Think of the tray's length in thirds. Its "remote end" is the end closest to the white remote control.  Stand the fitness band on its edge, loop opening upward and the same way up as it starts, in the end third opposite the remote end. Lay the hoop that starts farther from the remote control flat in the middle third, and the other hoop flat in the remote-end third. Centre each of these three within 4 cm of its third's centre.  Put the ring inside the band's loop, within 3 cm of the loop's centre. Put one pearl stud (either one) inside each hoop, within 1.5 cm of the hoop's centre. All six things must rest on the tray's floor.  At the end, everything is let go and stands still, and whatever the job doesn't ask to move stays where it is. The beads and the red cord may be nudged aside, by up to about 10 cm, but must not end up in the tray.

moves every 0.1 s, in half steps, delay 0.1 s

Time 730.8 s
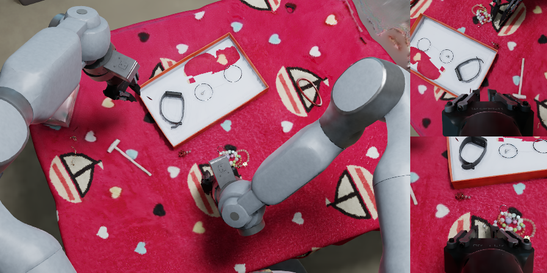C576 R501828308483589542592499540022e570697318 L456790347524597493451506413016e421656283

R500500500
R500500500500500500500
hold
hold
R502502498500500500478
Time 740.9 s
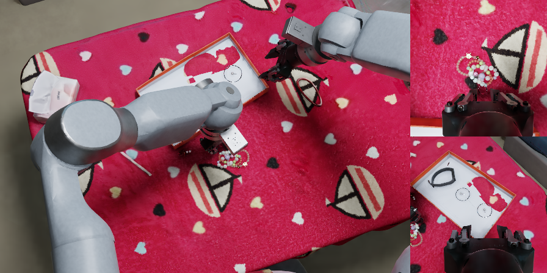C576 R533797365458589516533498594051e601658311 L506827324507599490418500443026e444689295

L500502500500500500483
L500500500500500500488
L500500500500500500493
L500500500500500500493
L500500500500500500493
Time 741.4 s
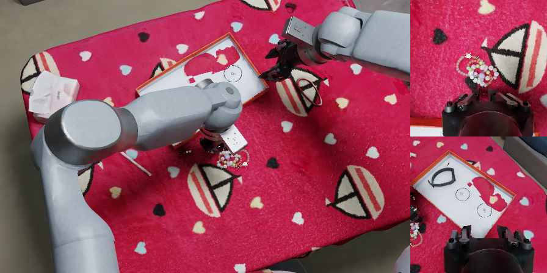C576 R533797365458589516533498594051e601658311 L506827324507599490418500443017e443687295

L500490500
L500478500
L500446500
L502420500
L506442502
L506480498
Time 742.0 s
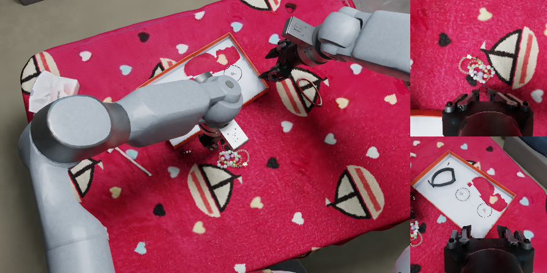C576 R533797365458589516533498594051e601658311 L506815324507599490418501443017e441682295

L502500494
hold
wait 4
L483500513500484500490
L468500527500468500490
L457500539500462500490
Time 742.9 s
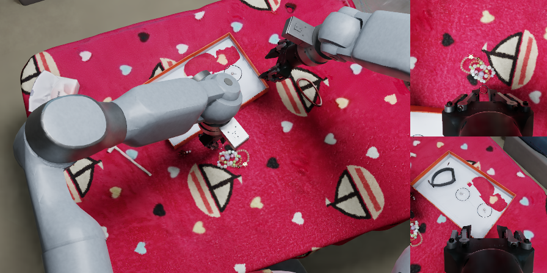C576 R533797365458589516533498594051e601658311 L503815325508599490424500434017e439681294

L459498539500464500490
L459500539502464500490
L459500539502462500490
L461500539500462500490
L459500541500462500490
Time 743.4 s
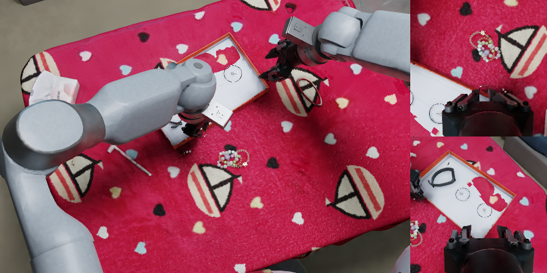C576 R533797365458589516533498594051e601658311 L492815333511599493450500413017e431683292

L459502541502462500490e486496495
L457502539502462500490e490494495
L453504540502464502490
L452506544502462502490
L457512541502462500490
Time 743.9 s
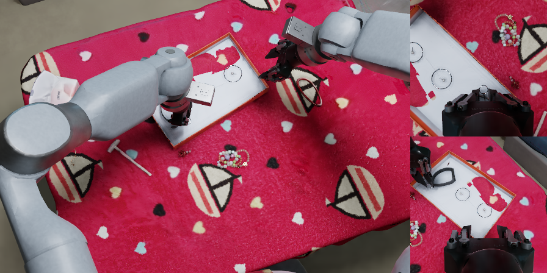C576 R533797365458589516533498594051e601658311 L481817342513599498485499401017e428684290

L463514537502464500490e500502500
L474510526502478500490e510490505
L476514520502488504490
L482518519502488502490
L483522515502488502490
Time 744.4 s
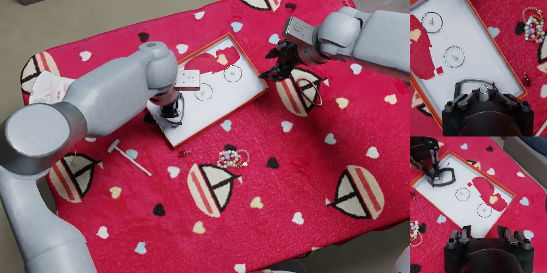C576 R533797365458589516533498594051e601658311 L475820346513599500502500400017e428685290

L487518513500492500490e517498507
L491512513500492500490e521490510
L485508517502494502490
L489504513
L495506508
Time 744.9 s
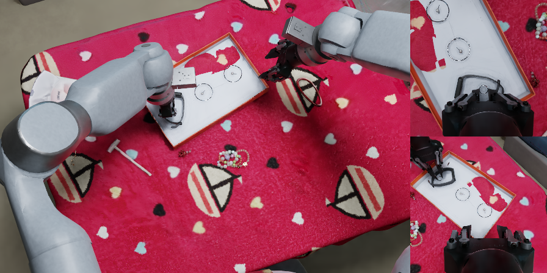C576 R533797365458589516533498594051e601658311 L474823347513599500508499400017e431686291

L498510504e517492507
L498512504e519492510
L493508507
L493504509504500502514
L498502506502500502511
